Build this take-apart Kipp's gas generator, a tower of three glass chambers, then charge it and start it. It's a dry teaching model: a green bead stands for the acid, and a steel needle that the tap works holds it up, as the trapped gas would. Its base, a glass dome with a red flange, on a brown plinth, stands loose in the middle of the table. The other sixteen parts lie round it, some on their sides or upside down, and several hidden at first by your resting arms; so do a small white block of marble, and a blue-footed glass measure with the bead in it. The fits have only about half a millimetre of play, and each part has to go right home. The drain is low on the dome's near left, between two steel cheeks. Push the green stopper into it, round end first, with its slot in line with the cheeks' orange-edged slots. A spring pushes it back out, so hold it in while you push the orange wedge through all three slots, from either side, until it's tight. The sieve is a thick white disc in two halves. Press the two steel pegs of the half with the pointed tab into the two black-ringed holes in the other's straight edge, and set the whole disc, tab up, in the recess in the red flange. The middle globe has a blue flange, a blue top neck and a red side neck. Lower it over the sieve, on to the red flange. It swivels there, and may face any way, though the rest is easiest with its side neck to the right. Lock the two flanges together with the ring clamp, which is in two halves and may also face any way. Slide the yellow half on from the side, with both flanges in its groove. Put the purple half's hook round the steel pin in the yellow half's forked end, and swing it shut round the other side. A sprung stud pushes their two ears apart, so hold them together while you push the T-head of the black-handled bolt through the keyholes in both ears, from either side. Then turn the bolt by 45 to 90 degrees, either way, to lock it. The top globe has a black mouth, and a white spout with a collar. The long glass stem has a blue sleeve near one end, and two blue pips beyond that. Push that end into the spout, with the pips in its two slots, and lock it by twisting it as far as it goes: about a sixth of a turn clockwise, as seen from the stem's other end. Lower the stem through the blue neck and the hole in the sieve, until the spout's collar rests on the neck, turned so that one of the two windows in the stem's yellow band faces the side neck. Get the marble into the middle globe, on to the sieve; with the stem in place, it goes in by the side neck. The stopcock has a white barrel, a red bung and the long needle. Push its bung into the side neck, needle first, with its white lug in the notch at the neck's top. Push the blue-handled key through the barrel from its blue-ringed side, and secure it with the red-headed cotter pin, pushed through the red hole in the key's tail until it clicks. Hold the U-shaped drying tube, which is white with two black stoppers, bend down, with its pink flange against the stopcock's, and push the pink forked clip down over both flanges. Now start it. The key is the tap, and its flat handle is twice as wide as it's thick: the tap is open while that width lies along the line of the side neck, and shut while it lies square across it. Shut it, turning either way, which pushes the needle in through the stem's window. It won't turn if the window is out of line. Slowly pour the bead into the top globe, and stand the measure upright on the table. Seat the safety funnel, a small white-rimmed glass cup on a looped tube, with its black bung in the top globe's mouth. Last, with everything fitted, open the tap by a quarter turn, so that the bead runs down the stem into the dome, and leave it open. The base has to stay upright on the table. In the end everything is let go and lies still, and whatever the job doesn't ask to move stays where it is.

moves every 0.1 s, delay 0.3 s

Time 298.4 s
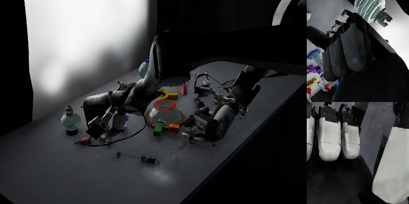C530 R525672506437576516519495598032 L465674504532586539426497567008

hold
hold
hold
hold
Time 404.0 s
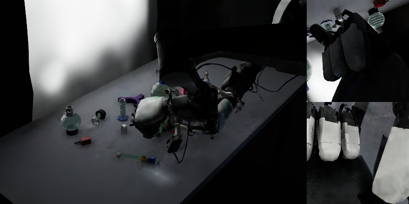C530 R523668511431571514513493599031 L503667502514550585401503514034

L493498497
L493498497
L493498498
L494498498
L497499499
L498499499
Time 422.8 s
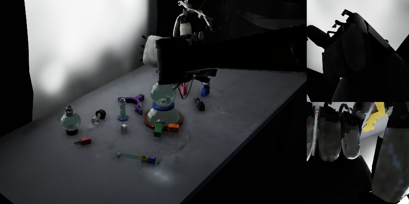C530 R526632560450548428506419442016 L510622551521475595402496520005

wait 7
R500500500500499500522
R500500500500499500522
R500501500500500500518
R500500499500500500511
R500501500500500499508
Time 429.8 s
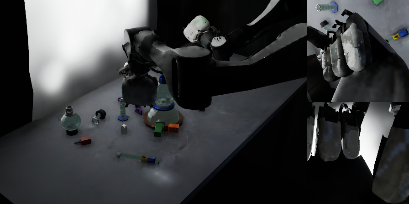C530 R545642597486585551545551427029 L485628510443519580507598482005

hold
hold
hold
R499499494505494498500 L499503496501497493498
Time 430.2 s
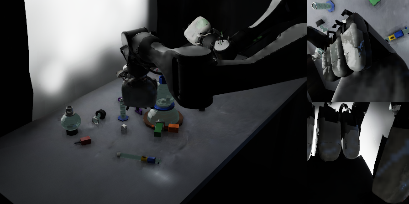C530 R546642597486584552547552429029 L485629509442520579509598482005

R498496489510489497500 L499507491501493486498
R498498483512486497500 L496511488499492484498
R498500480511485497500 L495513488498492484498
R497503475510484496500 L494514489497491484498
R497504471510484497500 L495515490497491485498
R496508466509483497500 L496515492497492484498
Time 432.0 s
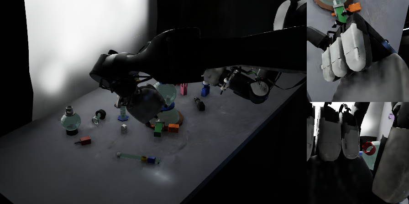C530 R538651560454568558578562489029 L484643502449566555577563496005

R491516476496496499500 L504511503499498493499
R489518473495496499500 L505512504499497490499
R487521469494497499500 L505514505499496488499
R491515477496498499500 L509518508499495485499
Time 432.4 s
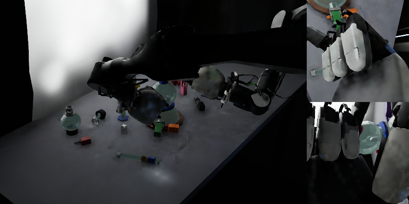C530 R535658549451571551579561491029 L484647503454572552584554499005

R495507487 L511521510499495483499
R498502495 L513525511499495483499
L514526512500495482499
L516526513501495482499
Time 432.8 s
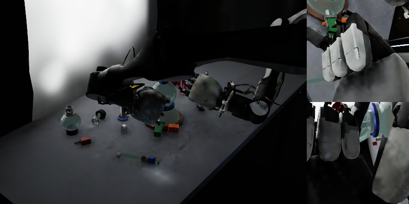C530 R532664541451574545580559490029 L486652506465580549593536507005

L517526514501495482499
L518524514502495483499
L519522513502496485499
L515516507501499491499
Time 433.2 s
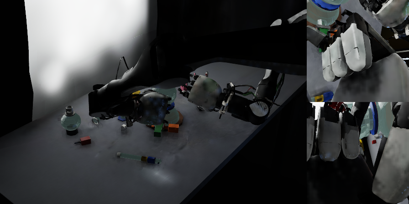C530 R532664541451574546580559490029 L490659512481586548598512518005

L515511506501499494499
L514506506502499495499
L514505506502499495499
L512505504501500496499
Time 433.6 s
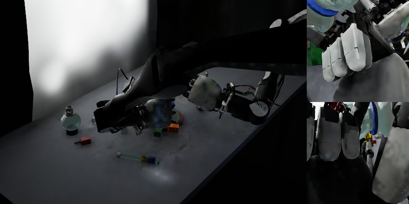C530 R532664541451574546580559490029 L495666515491587549597497523005

L513503503
L512501503
L512499504
L510498503501500499499
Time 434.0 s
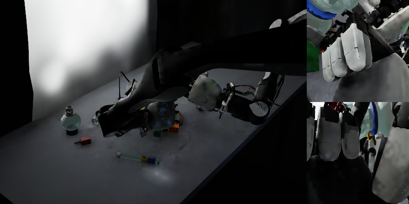C530 R532664541451574546580559490029 L498667517493586550597493525005

L509497503
L507497502
L505498501
L502498501
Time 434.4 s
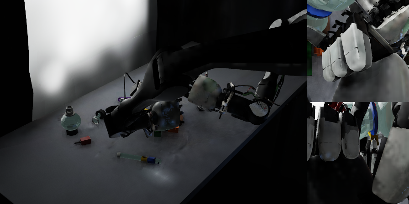C530 R532664541451574546580559490029 L501667518494586550597493525005

L502498501
L502498501
L502498500
L501499500
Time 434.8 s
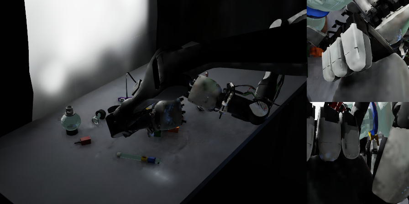C530 R532664541451574546580559490029 L502667518494586550597493525005

hold
hold
hold
hold
L500499499499500499499
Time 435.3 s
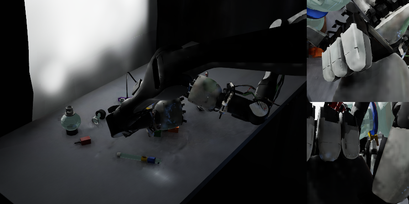C530 R532664541451574546580559490029 L502667518494586551597492524005

L499499498499501498499
L501498499
L502499500
hold
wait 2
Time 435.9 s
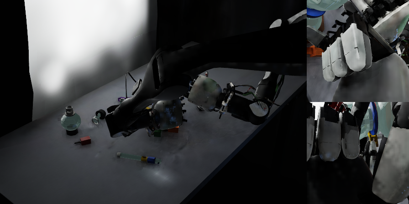C530 R532664541451574546580559490029 L503666518496587550597491523005

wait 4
L498500500
L496501499499499499499
L500500501
L503498503500499501499
L506499502
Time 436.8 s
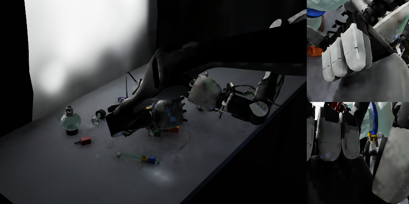C530 R532664541451574546580559490029 L503666517497587549597490524005

L508499501
L506501500
L504502499
L504503499
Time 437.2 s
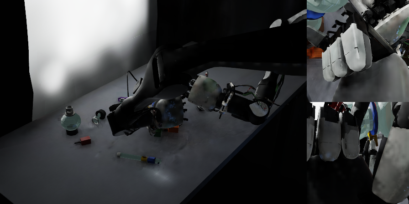C530 R532664541451574546580559490029 L504666518496587550597491524005

L504503500500500499499
L504502501
L503502501
L502500501
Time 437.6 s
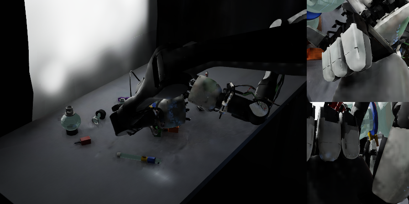C530 R532664541451574546580559490029 L505666519495587550596491525005

L502499501
L502499500
L503499500
L502499500
L502498500
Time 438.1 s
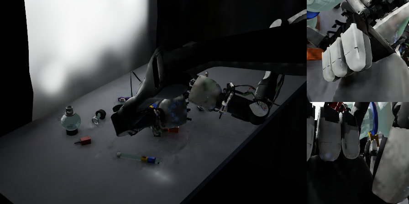C530 R532664541451574546580559490029 L506666519496587550597490524005

L502499500
L502500500
L504501501
L505503501
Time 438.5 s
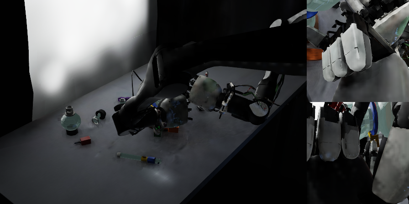C530 R532664541451574546580559490029 L507666519496587549596491525005

L505503501
L504503500
L504500501
L504498502
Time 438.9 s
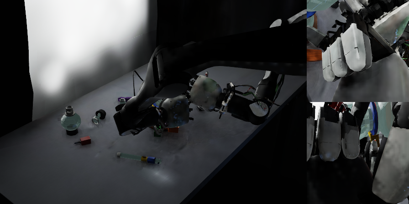C530 R532664541451574546580559490029 L508666519495587550596491525005

L506499502
L507499502
L506500501
L504500501
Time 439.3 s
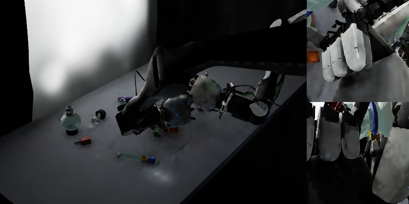C530 R532664541451574546580559490029 L509666519496587550596491524005

L503499500
L504499500
L503500501
L504500501
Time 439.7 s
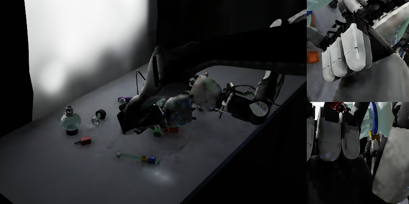C530 R532664541451574546580559490029 L510666520495587549596492525005

L503499500
L503499500
L503500500
L503500500
L503500500
L502500500
L502500500
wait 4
R504490505503501500500
R508479509507502500500
R511472517511506498500
R511469521513508495500
R509472524512510493500
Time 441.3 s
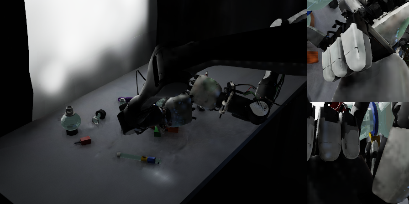C530 R533661543453572550581558492029 L510666520495587549596491526005

R506475524511510493500
R503479524511510491500
R502481523510510490500
R500484522509511489500
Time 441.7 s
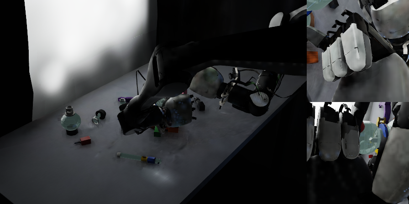C530 R537651551467565568585552492029 L510666520495587549596491526005

R499484521509511489500
R498485519508510488500
R498486519507510488500
R497487519505510487500
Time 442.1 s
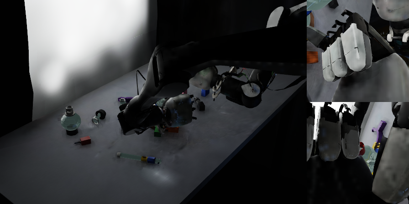C530 R539644560489558581591539485029 L510666520495587549596491525005

R496487519505510486500
R494488517504509486500
R493489516502509486500
R492490515501509485500
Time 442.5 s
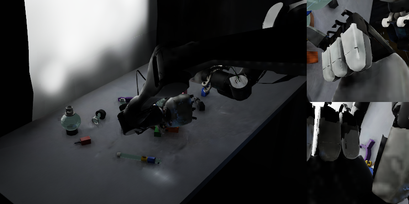C530 R539639567512550586594521475029 L510666520495587549596491525005

R492489515500509485500
R491490514498508485500
R489491513497507485500
R488491513495506485500
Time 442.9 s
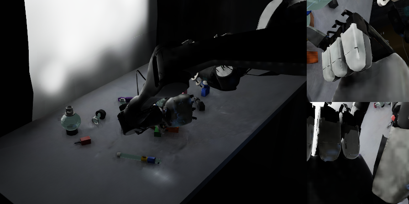C530 R537635574534541585593500462029 L510666520495587549596491525005

R487492512494505485500
R486493510492504486500
R485495509490503486500
R483496507488502487500
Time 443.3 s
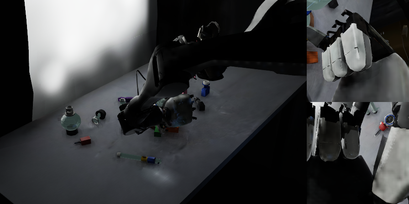C530 R534632579551535579586476455029 L510666520495587549596491525005

R481496505487501489500
R479497502486500491500
R478498500484498492500
R477499496483497493500
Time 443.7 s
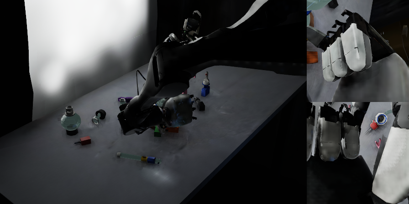C530 R529631582560534572577452458029 L510666520495587549596491525005

R476499493483497495500
R473499489482496498500
R471500485481495500500
R470501480482494502500
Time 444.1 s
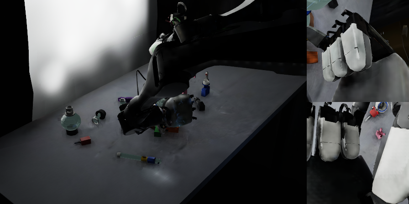C530 R521632582563542566571435474029 L510666520495587549596491525005

R470502477482494503500
R472507473484495504500
R475510473486497504500
R481510477490498503500
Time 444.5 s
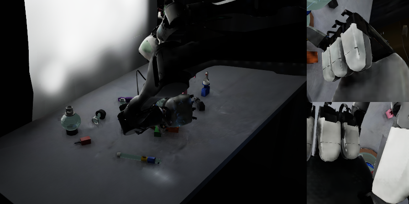C530 R510633575558557558572430497029 L510666520495587549596491525005

R487511480493499502500
R492512483495499501500
R494512486496499501500
R496511489497500500500
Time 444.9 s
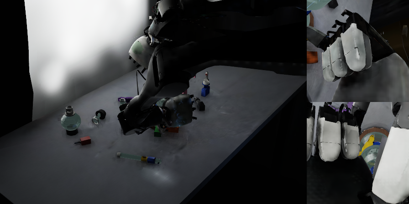C530 R503637567553568550575434509029 L510666520495587549596491525005

R497509491498500500500
R497507492
R497507493498499501500
R498507493
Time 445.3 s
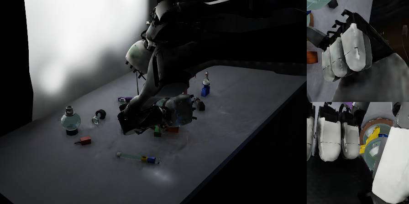C530 R501640563553570548575435512029 L510666520495587549596491525005

R498506494498500500500
R498506494
R498504495
R499502498
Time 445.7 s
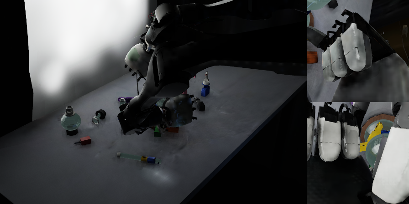C530 R501642561552572546576436514029 L510666520495587549596491525005

hold
hold
hold
R501504502498503502500 L500500501500500500524
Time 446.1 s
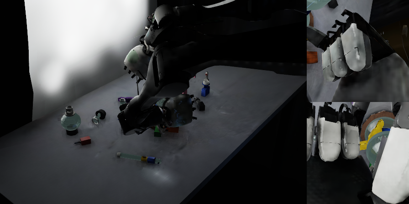C530 R500643560552572546576436514029 L510666520495587549596491525005

R502507504496505504500 L500500501500500500524
R503511506493509506500 L500501501500500500517
R505514510492512507500 L494503500499498502511
R505515512491514508500 L493493496499498502508
R505516512491514508500 L494484493499498502506
R504515511491513508500 L495473492499498502505
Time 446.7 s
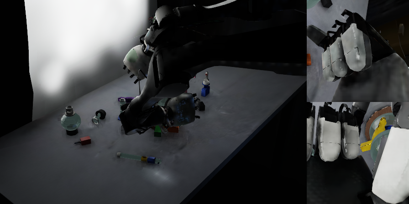C530 R500647560551580533582443511029 L513665520499586551597488523017

R504515511491513508500 L494469491499497503505
R504515511492513508500 L493478494500497503505
R504515511492514508500 L491491496499498502505
R504515511492513508505 L491500498499498502500
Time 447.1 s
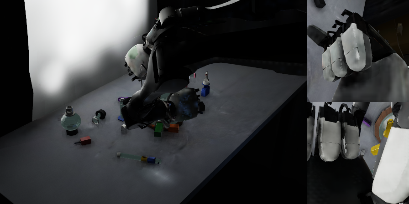C530 R502653563546588512589454501029 L515657518499586550597488522019

R504514511492513509505 L492502498499498502500
R504514511492513509500 L492503498499498502500
R504513512492513508500 L492502499499498502500
R504513511492513508500 L494502499
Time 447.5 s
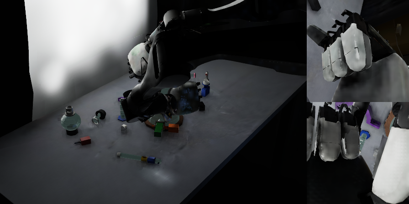C530 R503659566535593491593464488030 L514654518498586551597489522019

R504513511492512509500 L496501499
R504513511492512509500 L497501499
R504513511492511508500 L498500499
R504508509496506504500
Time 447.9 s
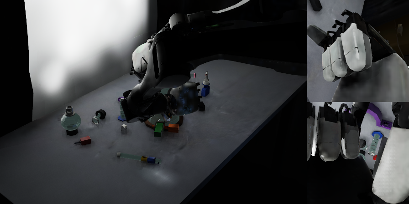C530 R503664568520595474593474474030 L514655518497586550597490523019

R503507507496506504500
R501506505494507506500
R502507505494507506500
R503505505497504503500
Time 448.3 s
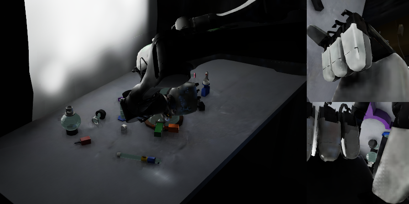C530 R504667571507593463591478464030 L513655517496586550597490524019

R504505506497503503500
R502506503494506505500
R503507504493507505500
R504506506497503503500
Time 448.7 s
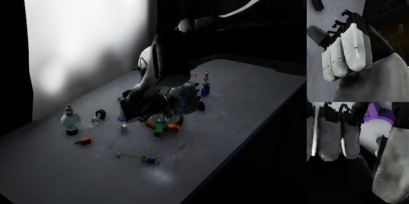C530 R504669572498590456589482458030 L513655517496586550597490524019

R502503504
hold
hold
hold
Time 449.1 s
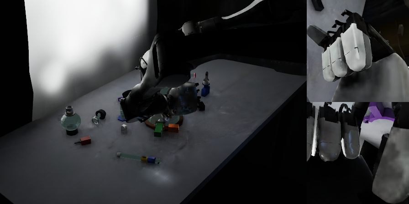C530 R505671574491587451587483454030 L513655517496586550597490524019

R488502496502504503500
R477504493503507505500
R472507491505505505500
R472507486504504505500
R481506489504502504500
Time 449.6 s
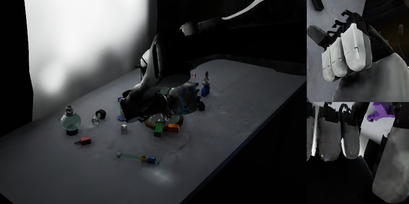C530 R501671575483587453584488447030 L513655517496586550597490524019

R486508491503501502500
R489509493502501501500
R491508494501501502500
R492507494
